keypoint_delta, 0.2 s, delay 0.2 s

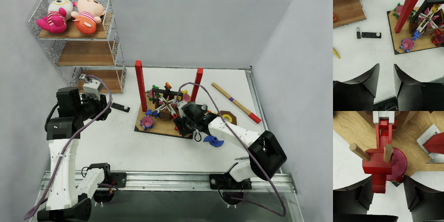R 120 878 415, -33 84 44, 80 0 60, 56. L -238 658 398, 31 56 76, 94 -10 -32, 31. Camera 953, 2 86 51, 100 -3 0

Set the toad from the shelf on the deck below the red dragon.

R502497497533504520469504471 L500500500496500501504499498
